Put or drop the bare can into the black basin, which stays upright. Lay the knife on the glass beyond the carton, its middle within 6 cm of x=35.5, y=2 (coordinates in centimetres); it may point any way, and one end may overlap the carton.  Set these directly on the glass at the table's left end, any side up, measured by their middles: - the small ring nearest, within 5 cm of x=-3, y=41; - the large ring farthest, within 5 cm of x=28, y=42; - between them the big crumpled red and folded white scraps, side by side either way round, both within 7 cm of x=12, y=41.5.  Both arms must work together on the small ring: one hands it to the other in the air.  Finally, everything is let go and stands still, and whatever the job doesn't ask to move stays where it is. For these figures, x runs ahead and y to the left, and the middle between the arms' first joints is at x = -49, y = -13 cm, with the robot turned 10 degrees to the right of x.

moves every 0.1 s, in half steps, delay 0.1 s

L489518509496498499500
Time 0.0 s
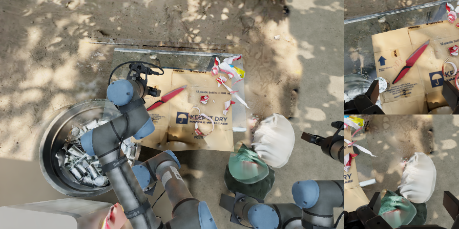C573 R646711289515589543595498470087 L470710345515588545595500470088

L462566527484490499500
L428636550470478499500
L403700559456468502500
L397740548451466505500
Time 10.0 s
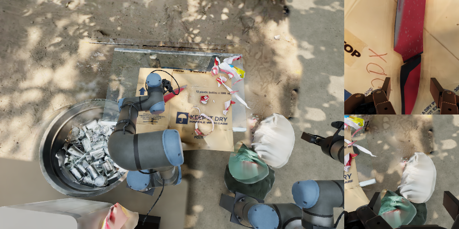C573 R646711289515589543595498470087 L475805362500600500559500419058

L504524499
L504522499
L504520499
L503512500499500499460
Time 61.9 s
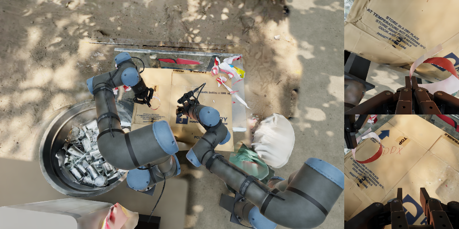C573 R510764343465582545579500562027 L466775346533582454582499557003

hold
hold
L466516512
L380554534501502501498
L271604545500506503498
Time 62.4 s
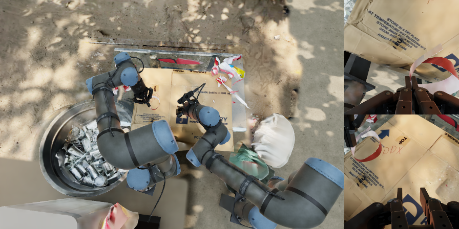C573 R510764343465582545579500562027 L462777347533582454582499557003

L318584529
L295598506497506500498
L296602485499506499498
L320590486
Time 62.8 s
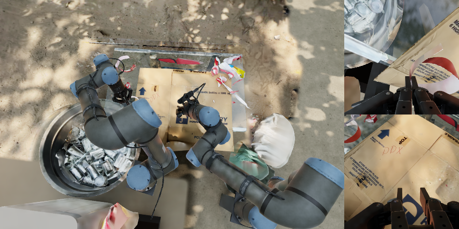C573 R510764343465582545579500562027 L426793352531583453584500554003

L399554483
L467520493
L473516493
hold
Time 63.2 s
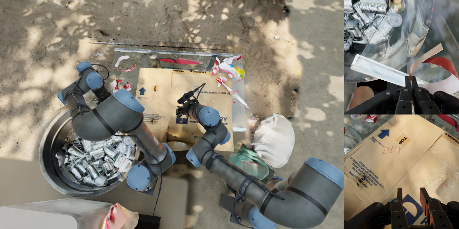C573 R510764343465582545579500562027 L406803350530582452585500553003

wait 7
L503510500497500500498
L503518500
L503524500
L500522500
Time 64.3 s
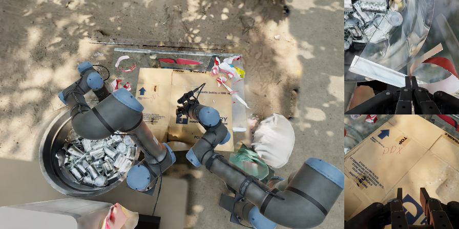C573 R510764343465582545579500562027 L406805349530582451585500553003

L501522499
L501520499499502499498
L501512499499502499526
L501506499499502499526
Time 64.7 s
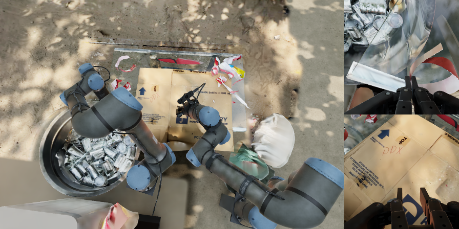C573 R510764343465582545579500562027 L406809349530581451585500553003

L500500500500500500525
L500500500500500500513
L501454501
L501408501
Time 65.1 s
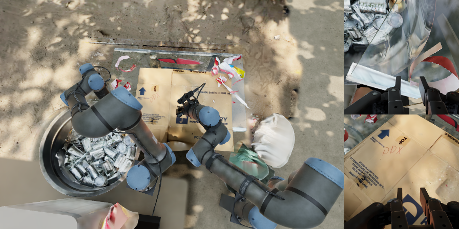C573 R510764343465582545579500562027 L406809349531581450585500552028

L499368504501500501540
L497366503501500501540
L499412501501500501540
L500460500500500500540
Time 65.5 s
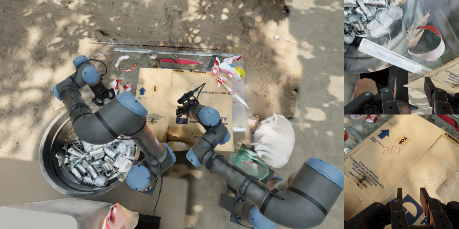C573 R510764343465582545579500562027 L406788350530581450585500552048

L500498500500500500533
L500500500500500500521
L500500500500500500509
hold
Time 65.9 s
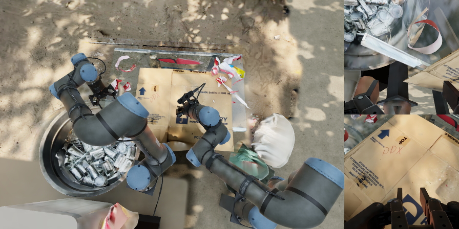C573 R510764343465582545579500562027 L406786350530581450585500552088

hold
hold
hold
hold
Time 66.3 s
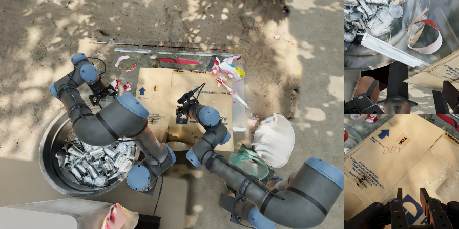C573 R510764343465582545579500562027 L406786350530581450585500552088

hold
hold
hold
hold
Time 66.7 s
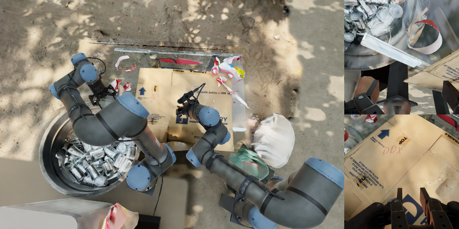C573 R510764343465582545579500562027 L406786350530581450585500552088

hold
hold
hold
hold
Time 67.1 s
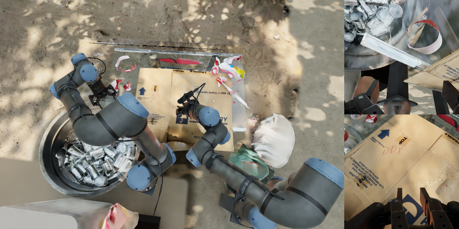C573 R510764343465582545579500562027 L406786350530581450585500552088

done
